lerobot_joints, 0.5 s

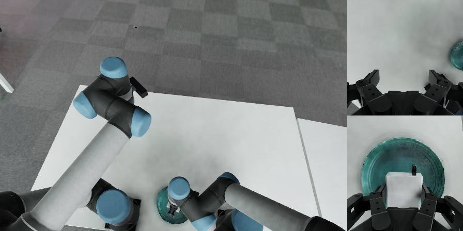R joints -133 -108 154 -137 -90 154, 67 15 60, 0 0 -100, -96 29 0, 55. L joints -205 -118 114 -87 -90 18, 325 247 344, 1 -1 -100, -68 -73 1, 85. Camera -119 34 1089, 54 4 -84, 11 -99 3
{"right_j1.pos": -133.3, "right_j2.pos": -107.7, "right_j3.pos": 154.4, "right_j4.pos": -136.7, "right_j5.pos": -90.2, "right_j6.pos": 153.5, "right_grip.pos": 65, "left_j1.pos": -204.7, "left_j2.pos": -117.7, "left_j3.pos": 113.7, "left_j4.pos": -86.8, "left_j5.pos": -90.4, "left_j6.pos": 18.0, "left_grip.pos": 100}

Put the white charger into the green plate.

{"right_j1.pos": -133.8, "right_j2.pos": -100.9, "right_j3.pos": 157.1, "right_j4.pos": -146.2, "right_j5.pos": -90.1, "right_j6.pos": 153.1, "right_grip.pos": 18, "left_j1.pos": -204.7, "left_j2.pos": -117.7, "left_j3.pos": 113.7, "left_j4.pos": -86.8, "left_j5.pos": -90.4, "left_j6.pos": 18.0, "left_grip.pos": 100}
